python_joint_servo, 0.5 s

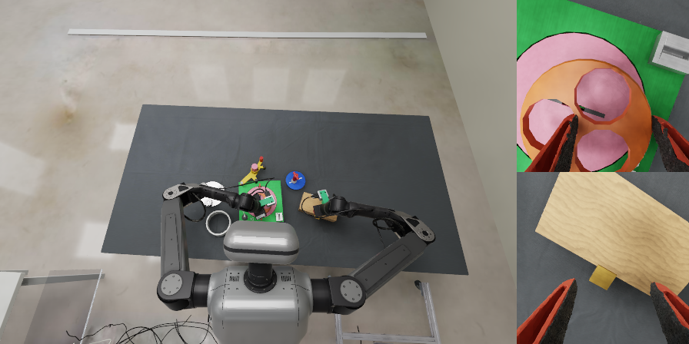R joints 23 119 -40 -28 -83 68, 324 -283 109, 17 3 -98, 22 -97 1, 59. L joints -21 162 -54 34 79 -38, 334 0 100, 14 -32 -94, -93 -37 -1, 58. Camera 78 5 1225, 37 1 -93, 3 -100 0
right.servo_j([0.404, 2.069, -0.699, -0.490, -1.454, 1.189])
right.gripper.move(0.059)
left.servo_j([-0.359, 2.823, -0.950, 0.592, 1.380, -0.662])
left.gripper.move(0.058)

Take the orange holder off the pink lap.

right.gripper.move(0.060)
left.servo_j([-0.391, 2.797, -0.956, 0.558, 1.376, -0.682])
left.gripper.move(0.018)
